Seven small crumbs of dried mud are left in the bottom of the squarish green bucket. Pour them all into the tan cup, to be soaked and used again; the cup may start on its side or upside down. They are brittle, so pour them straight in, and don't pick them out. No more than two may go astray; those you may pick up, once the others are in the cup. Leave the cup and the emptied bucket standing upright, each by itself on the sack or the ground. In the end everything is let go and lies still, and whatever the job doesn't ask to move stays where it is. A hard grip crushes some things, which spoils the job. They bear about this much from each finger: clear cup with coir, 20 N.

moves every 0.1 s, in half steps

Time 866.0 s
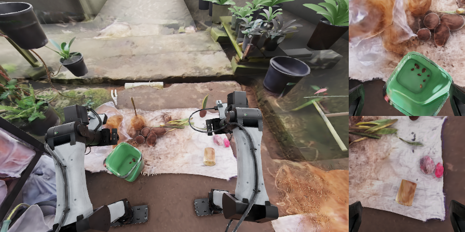C551 R545634344493590544600503510098 L415634332499589546600498508098

R505500514511506499500
R510500527519512498500
R507526514523518497500
R505544497527522498500
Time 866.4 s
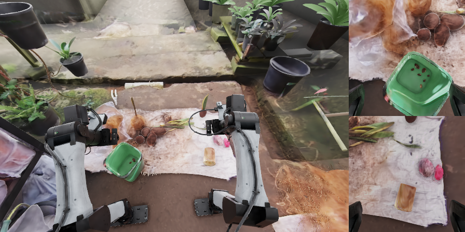C551 R545640345496588547600502505098 L415634332499589546600498508098

R501568478527526498500
R503574478532528497500
R505584479533532498500
R507590479533536498500
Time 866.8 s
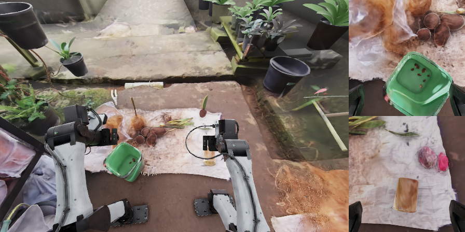C551 R544659336502584554600501494098 L415634332499589546600498508098

R507600473533538498500
R506606468533538498500
R502606467530530497500
R497600470525524498500
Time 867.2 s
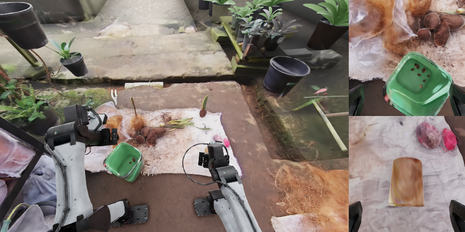C551 R542681327510579560599500484098 L415634332499589546600498508098

R496566483521516499500
R498540493516512500500
R505508505515512499500
R508494510512510501500
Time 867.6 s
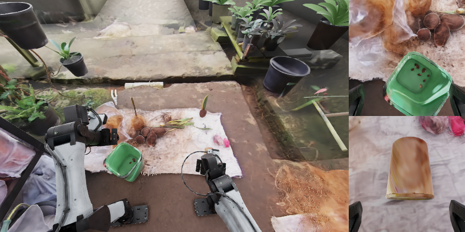C551 R540690324511577563598500482098 L415634332499589546600498508098

R508488510510510500500
R506490508508508500500
R507492506506506499500
R505492503506504499500
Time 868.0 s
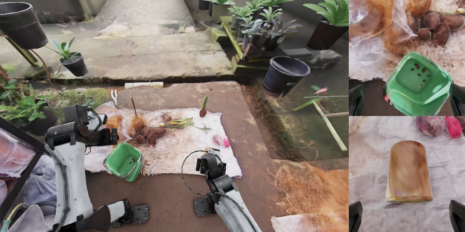C551 R541690325513575565598501480098 L415634332499589546600498508098

R505494503504504499500
R503496503
hold
hold
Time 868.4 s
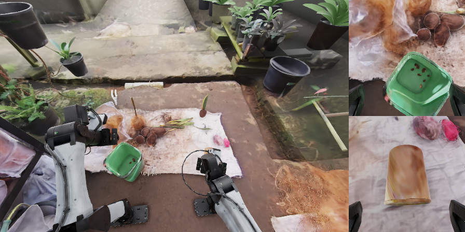C551 R541689325514574566597501478098 L415634332499589546600498508098

hold
hold
hold
hold
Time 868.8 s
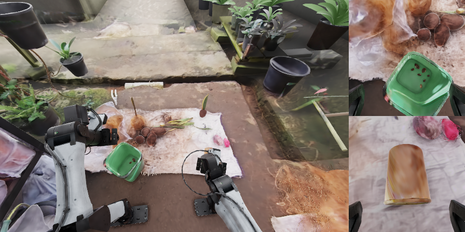C551 R541689325514574566598501478098 L415634332499589546600498508098

hold
R489488526512492503495
R480474555523486506495
R491498570521488505494
R503526573516494502494
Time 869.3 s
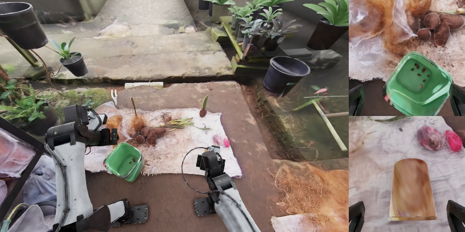C551 R542689331513570570598503478091 L415634332499589546600498508098

R508552558502496500494
R507558549498494500494
R503538540501494502494
R498524533503492503494
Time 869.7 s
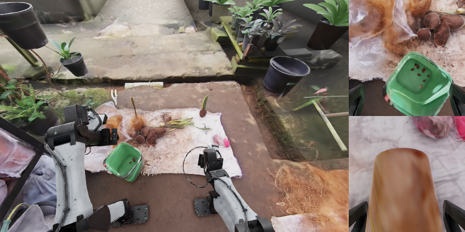C551 R545702335516576563597499477082 L415634332499589546600498508098

R494506525507492504494
R495500519505494503494
R496500509503494503494
R495502503501494502494
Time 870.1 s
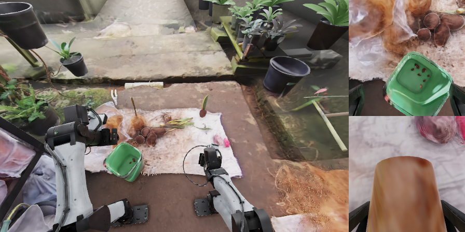C551 R545702338515574565597500477074 L415634332499589546600498508098

R496502501501494502494
R496502501500496502494
R496502501500496502494
R496502501500496502494
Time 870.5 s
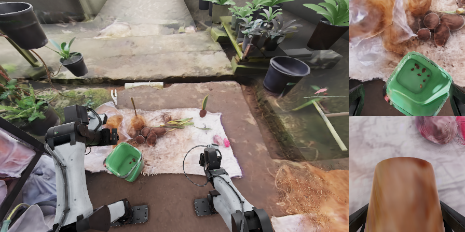C551 R544702338514574565598500478067 L415634332499589546600498508098

R496502499500496502494
R496502499500496500495
R498502500500498500495
R499502498500500500507
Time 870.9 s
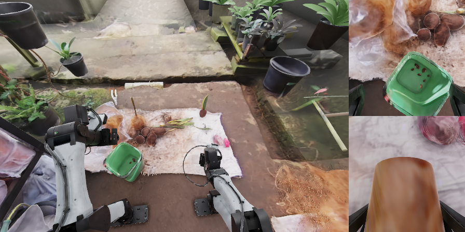C551 R544702338513574566598501479067 L415634332499589546600498508098

hold
hold
hold
R502508476486504505500
R501516453475510508500
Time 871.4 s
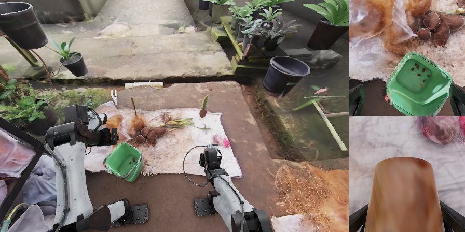C551 R544702337513575565598501479067 L415634332499589546600498508098

R490492456468518521500
R481466467462524530500
R473450477457530539500
R467448482456536545500
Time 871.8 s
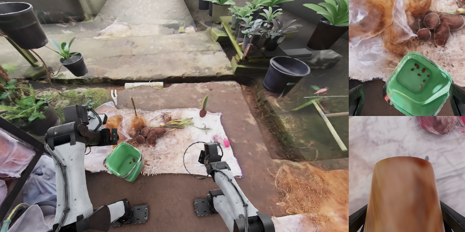C551 R541695336508584554594511469067 L415634332499589546600498508098

R465460475451538548500
R464466471447540549500
R466468471446540551500
R465466473448542551500
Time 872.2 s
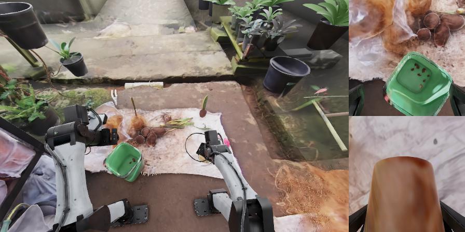C551 R537689337495594534582523448067 L415634332499589546600498508098

R463470474448540551500
R461472476448540551500
R460478480450538552500
R460482480450538552500
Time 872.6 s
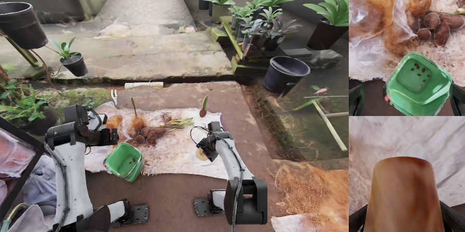C551 R533686337476596516564528428067 L415634332499589546600498508098

R459486482450538552500
R458488486452538552500
R458494488452538552500
R457496490452538552500
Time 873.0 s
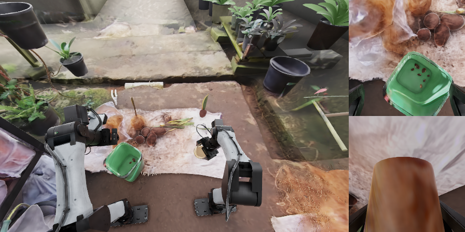C551 R528687337456590503543524413067 L415634332499589546600498508098

R461502492452538552500
R463504493452538552500
R469506490454534544500
R472508487457528541500
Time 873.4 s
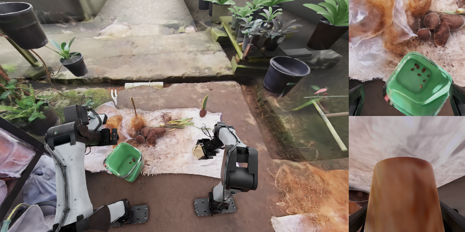C551 R525691337437578496522513403067 L415634332499589546600498508098

R477504484464520530500
R481500483470516523500
R484494482477510517500
R488492481481508512500
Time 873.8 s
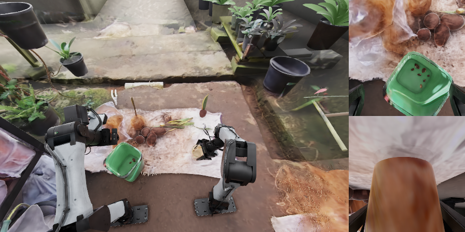C551 R523693338431572494515507401067 L415634332499589546600498508098

R490492481483504510500
R492492482484504508500
R492492482484504508500
R492492482484504506500
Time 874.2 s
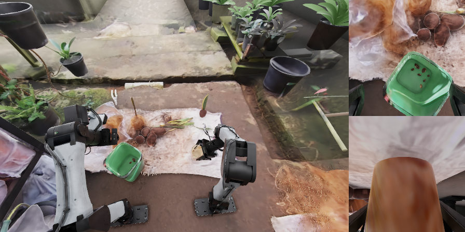C551 R523693337429570494514505401067 L415634332499589546600498508098

R494492482486502507500
R495494486489502503500
R498496491493500502500
R499496498
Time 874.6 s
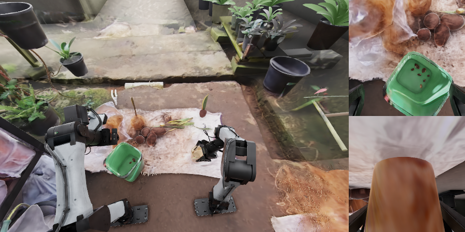C551 R522692335428568490513500401067 L415634332499589546600498508098

hold
hold
R501498504
R501498504
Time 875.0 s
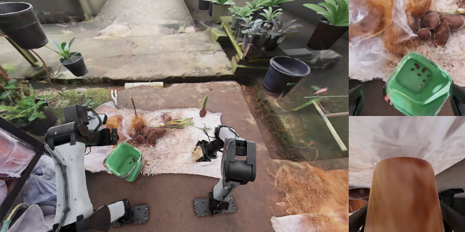C551 R522692335427568490513499401067 L415634332499589546600498508098

R501500504
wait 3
R499512504
R498522508
R499528506
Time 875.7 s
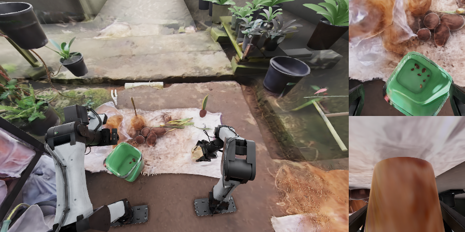C551 R522693336428568490513499401067 L415634332499589546600498508098

R500528502500502500500
R500524498
R499522494
R498518493
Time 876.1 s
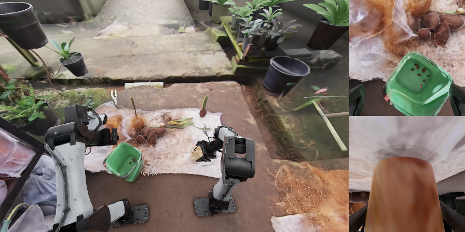C551 R522696336428568490513500401067 L415634332499589546600498508098

R498516493498500500500
R498512493496500499527
R498512493496500499527
R499510494498502500516
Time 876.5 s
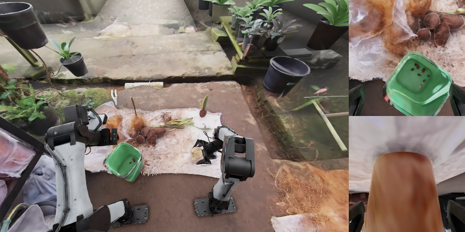C551 R522696336428568490513500401093 L415634332499589546600498508098

R499508494
R499508494
R499504498
hold
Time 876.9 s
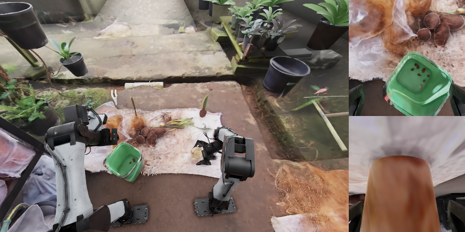C551 R522697335428568490512499401094 L415634332499589546600498508098

hold
hold
hold
hold
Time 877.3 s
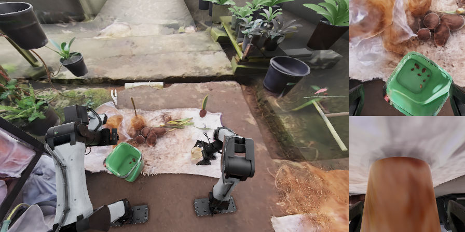C551 R522698335428568490512499401094 L415634332499589546600498508098

R501482486491496502500 L510496517515522499460
R502466474485494502500 L521492534529542499460
R515434479485494502500 L518514527538558497468
R531406489491494502500 L507530514543562494487
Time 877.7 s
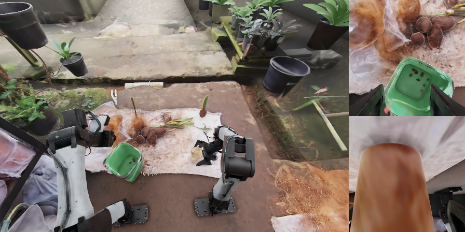C551 R523693334427566486513494401094 L416638334508585553600496492050

R549396504503490497500 L500544502545564494493
R563394505513486491500 L500546502547568495500
R580410493526482480500 L501546504547564495500
R596424478538480472500 L499546504545560493500
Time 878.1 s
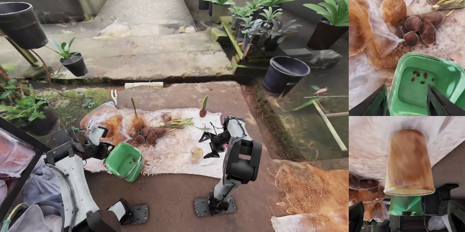C551 R533679338430571492515504401094 L412650331525576560595493469046

R610442461542478463500 L499540504539550491500
R616454456546476456500 L495536505533540490500
R620464457546474447500 L501524506525530490500
R623468460545474443500 L503514505520522493500
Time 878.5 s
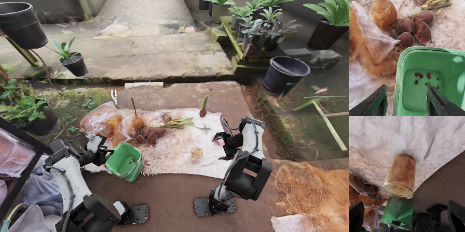C551 R550672333446584508522523405094 L409658331538568563588493454046

R629468462540474436500 L509500504516516494500
R636468467536474430500 L510496502512510493500
R643466471531476425500 L510494502508506492500
R649460473528478420500 L510496500506504491500
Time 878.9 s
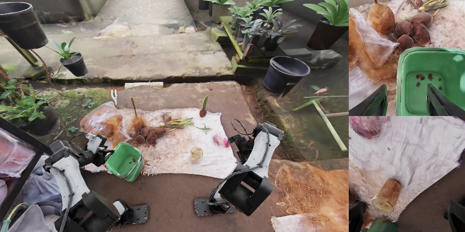C551 R569668327471593520536530412094 L409658331540566564586496450046

R653456472521482416500 L510496500506502491500
R658450471515484413500 L510498500504502491500
R658446471509488414500 L508498500504502493500
R656444468503492414500 L504496501
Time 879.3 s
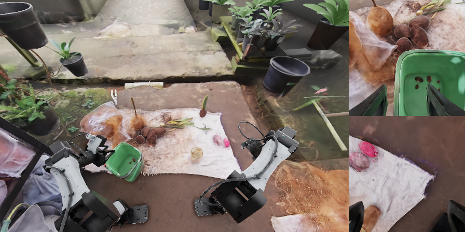C551 R588664321502597525548521415094 L410658332542564565586495449046

R637446472498494423500
R620448474496498431500
R592458479496500448500
R570466482495500460500
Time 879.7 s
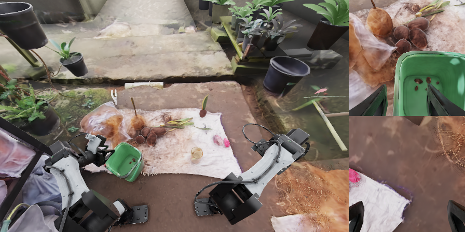C551 R602660317526593525552508415094 L410658332543563565586494449046

R548474489496500472500
R535480492497500479500
R528480495500500484500
R526482496500502484500
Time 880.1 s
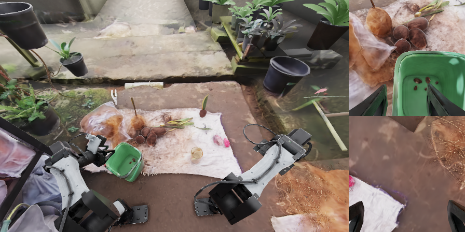C551 R604659316530592524553505415094 L411658332544563565586493449046

R524482496499502485500
R523482497499502485500
R519484498501500488500
R513486499502500490500
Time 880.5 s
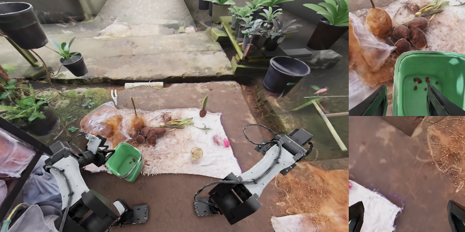C551 R606658316534591523553502415094 L411658332544563565586493449046

R508488500502500492500
R504492501
R500498500
hold
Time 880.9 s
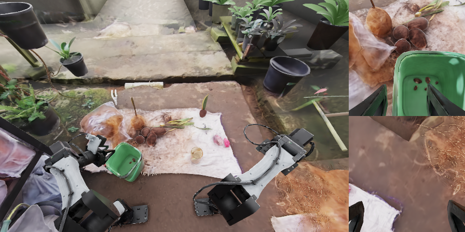C551 R607657316537590524553501415094 L411658332544563565586493449046

hold
L486504517505498505500
L473506535510494511500
L475532550508496510500
L487558554505498505500
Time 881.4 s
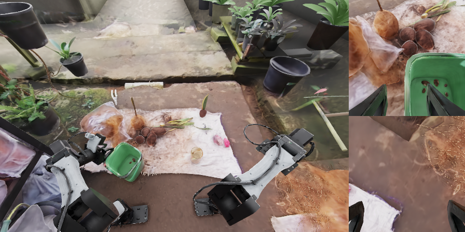C551 R607657316537590524553501415094 L408660335541562567586498449046

L504578542498500500500
L511582530496500499500
L508560518498498501500
L507542514500498502500
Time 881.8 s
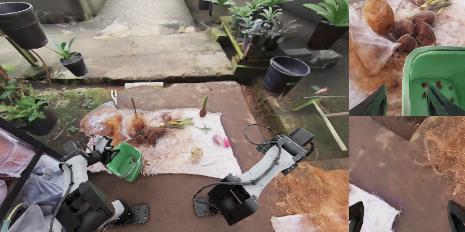C551 R607657316537590524553501415094 L410672339544562565585493448046

L501524513500498502492
L502516509500498502492
L501512506500500502486
L503512505498500501489
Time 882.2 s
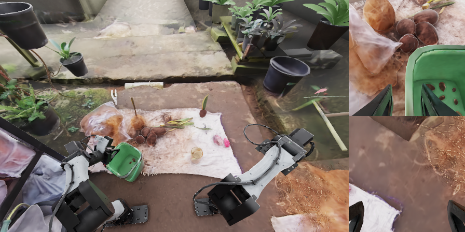C551 R607657316537590524553501415094 L410673340543562565586494449032

L503510503498500501484
L503510503498500501489
L503510503498500501488
L503512503498500501492
